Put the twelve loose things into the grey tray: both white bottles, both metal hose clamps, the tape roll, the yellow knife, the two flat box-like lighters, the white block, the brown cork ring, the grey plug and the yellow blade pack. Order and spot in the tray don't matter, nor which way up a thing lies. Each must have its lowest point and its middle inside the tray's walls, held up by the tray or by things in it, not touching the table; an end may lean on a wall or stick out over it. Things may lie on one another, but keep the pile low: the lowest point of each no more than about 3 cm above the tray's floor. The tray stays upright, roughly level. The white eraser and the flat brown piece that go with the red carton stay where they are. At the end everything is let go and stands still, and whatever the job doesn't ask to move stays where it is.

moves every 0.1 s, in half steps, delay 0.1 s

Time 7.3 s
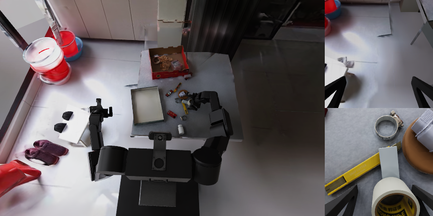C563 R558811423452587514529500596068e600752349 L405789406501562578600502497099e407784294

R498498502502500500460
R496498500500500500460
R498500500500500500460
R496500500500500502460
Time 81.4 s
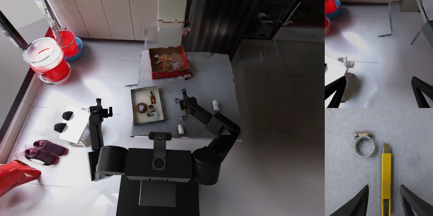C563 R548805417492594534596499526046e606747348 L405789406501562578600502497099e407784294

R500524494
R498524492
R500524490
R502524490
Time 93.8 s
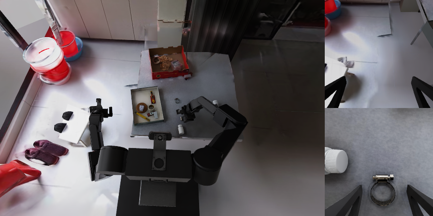C563 R545810394466594492479500598065e609731354 L405789406501562578600502497099e407784294

R502508504
R500506504
R500508502
R500508502
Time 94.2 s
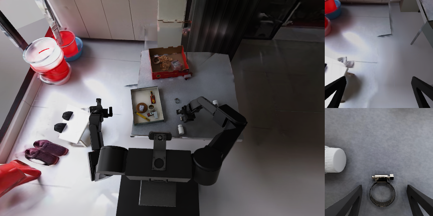C563 R545811394466594492478500598065e609731354 L405789406501562578600502497099e407784294

R500508502
R500508502
R500508502
R500508502
R500508502
R500508502
R500508502
R500508502502502498460
R500508502502502498460
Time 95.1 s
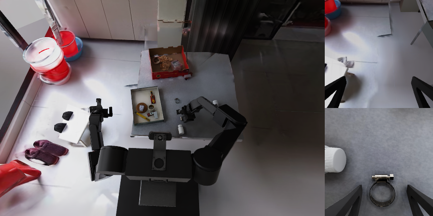C563 R545811395466594493478500598058e609731354 L405789406501562578600502497099e407784294

R500508498500500498460
R500502502502502500465e498504500
R502500496500500500466
R502502496500500500466
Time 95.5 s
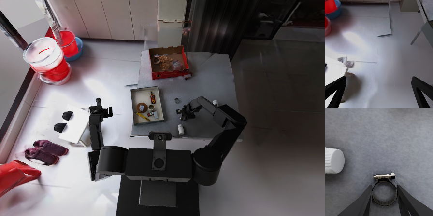C563 R545811395466594493479500598036e609731354 L405789406501562578600502497099e407784294

R504482496
R504462496
R484432503
R468406509
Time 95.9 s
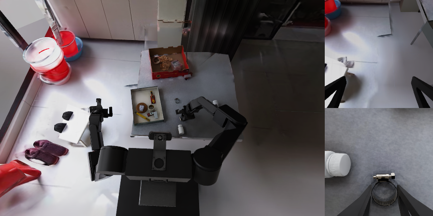C563 R544808393466594490480503598036e609730354 L405789406501562578600502497099e407784294

R475430513508496500490
R492472504508494500490
R506500496
R504500494
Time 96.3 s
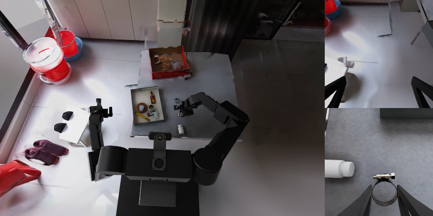C563 R540797395466594493480499598036e610725355 L405789406501562578600502497099e407784294

R504500496
R506500496
R506500498
R506500500
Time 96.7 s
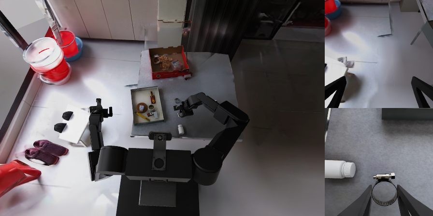C563 R540797395466594493479499598036e610725355 L405789406501562578600502497099e407784294

hold
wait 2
R478486501500510500490
R452472502500520500490
R434472497500518500490
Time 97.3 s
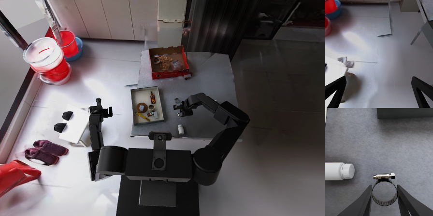C563 R539797395467594495487500599036e610725355 L405789406501562578600502497099e407784294

R426474497500518502490
R414480496500518504490
R414486494502518504490
R414490494500520504490
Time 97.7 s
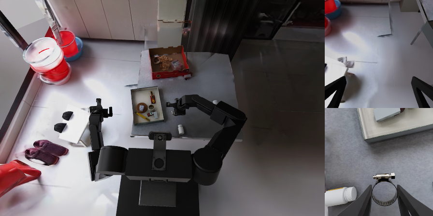C563 R527793396468595503506499600036e606727358 L405789406501562578600502497099e407784294

R413494488498520504490
R412492492500520506490
R412490494500520506490e451548514
R416492494500520506490e447548512
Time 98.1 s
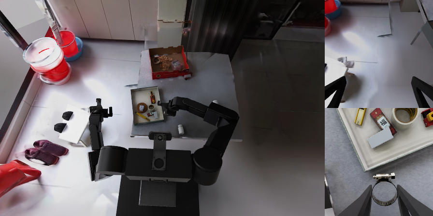C563 R513793396470595509524499597036e598732361 L405789406501562578600502497099e407784294

R412492492498522508490
R418490496500522504490
R414488498500522504490
R414492494500522506490
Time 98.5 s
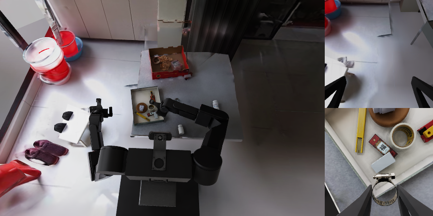C563 R499793396472595515542499591036e587740364 L405789406501562578600502497099e407784294

R414494494500522506490
R420496494498522504490
R418494500498522504490e419508520
R422500502498524502490e415502518
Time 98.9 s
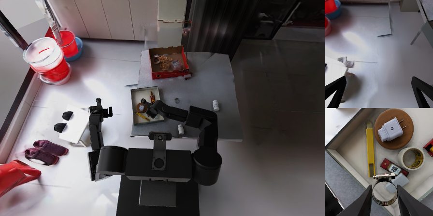C563 R484792395472594520557499582036e573745367 L405789406501562578600502497099e407784294

R428508501500524498490
R432520503500520500490
R440532501498516500490
R468536499498512498490
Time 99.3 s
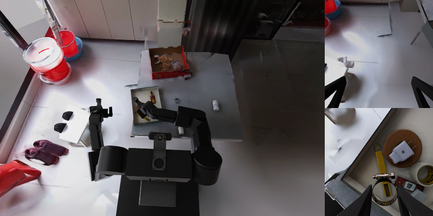C563 R471793396475593525570500572036e559747369 L405789406501562578600502497099e407784294

R486538499498506498490e476502499
R494534502e486500501
R500532504
R494522506
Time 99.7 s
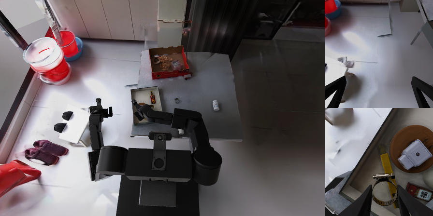C563 R468801395476594525573500569036e554749368 L405789406501562578600502497099e407784294

R492520500498502500490
R492522494
R492520494
R494518496
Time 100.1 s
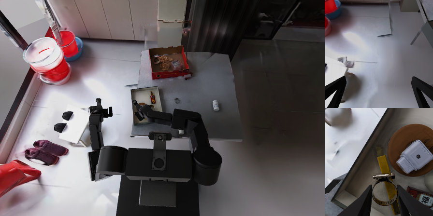C563 R468804396477594526573500568036e553750368 L405789406501562578600502497099e407784294

R492514498
R492512496
R492512496
R492508496498500500514
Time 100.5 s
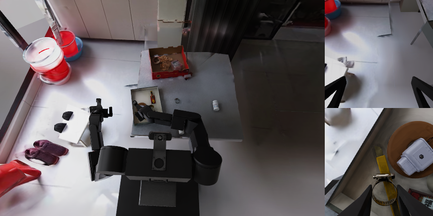C563 R468806396477594526574500568036e553751367 L405789406501562578600502497099e407784294

R492506496498500500513
R490502496500500500512
R490502496
R490502496
